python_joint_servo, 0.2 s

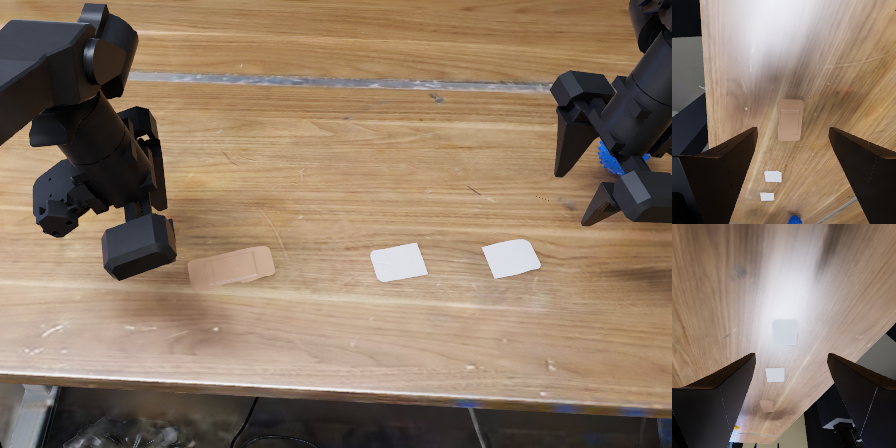R joints -5 127 115 -85 -16 69, 405 -231 111, -9 29 -95, -96 -27 0, 65. L joints -2 103 80 -61 13 -109, 348 197 98, 8 -23 -97, 96 29 1, 67. Camera -122 1 717, 62 2 -79, 4 -100 0
right.servo_j([-0.081, 2.209, 2.009, -1.485, -0.288, 1.208])
right.gripper.move(0.065)
left.servo_j([-0.035, 1.804, 1.388, -1.069, 0.228, -1.910])
left.gripper.move(0.067)

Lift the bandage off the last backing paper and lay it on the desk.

right.gripper.move(0.067)
left.servo_j([-0.008, 1.777, 1.435, -1.146, 0.221, -1.882])
left.gripper.move(0.070)
